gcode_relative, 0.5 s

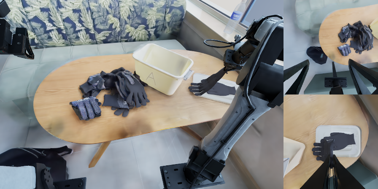R 373 -498 171, 41 -16 -90, -40 -91 -2, 9. L 270 277 319, 49 2 -87, 1 -100 -2, 98. Camera -92 5 544, 66 -16 -74, -15 -99 8

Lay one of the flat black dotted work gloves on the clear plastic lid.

T1 G91 G1 X-16.9 Y-59.0 Z-40.0 A-0.3 B0.4 C-0.2 S3.6
T2 G91 G1 X0.0 Y0.0 Z0.0 A0.0 B0.0 C0.0 S98.2
